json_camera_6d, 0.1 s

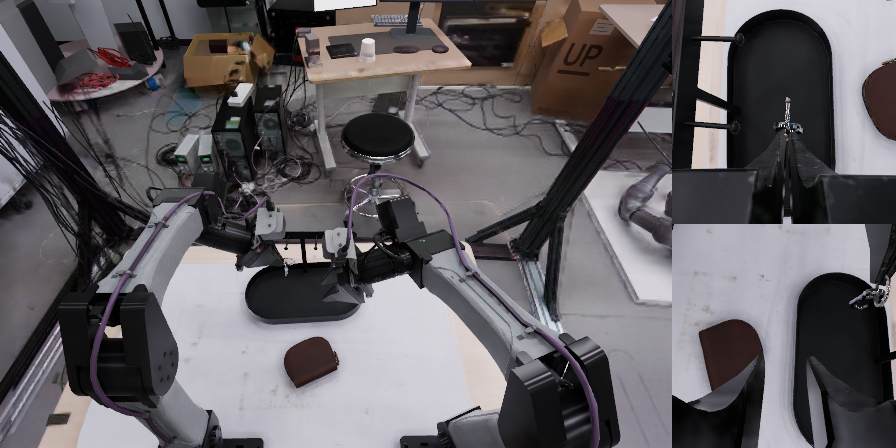R -18 124 674, -91 31 27, -12 -82 56, 29. L -119 76 739, 82 29 48, 4 83 -56, 2. Camera 809, -1 -65 -76
{"right": {"position": [-0.018, 0.124, 0.674], "rotation": [-0.391, -0.477, -0.787, -0.116, -0.823, 0.556], "gripper": 0.029}, "left": {"position": [-0.119, 0.076, 0.739], "rotation": [0.565, -0.482, -0.669, 0.036, 0.825, -0.564], "gripper": 0.002}}

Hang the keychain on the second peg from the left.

{"right": {"position": [-0.018, 0.121, 0.674], "rotation": [-0.398, -0.459, -0.794, -0.105, -0.837, 0.537], "gripper": 0.030}, "left": {"position": [-0.123, 0.076, 0.743], "rotation": [0.564, -0.513, -0.647, 0.037, 0.799, -0.601], "gripper": 0.000}}
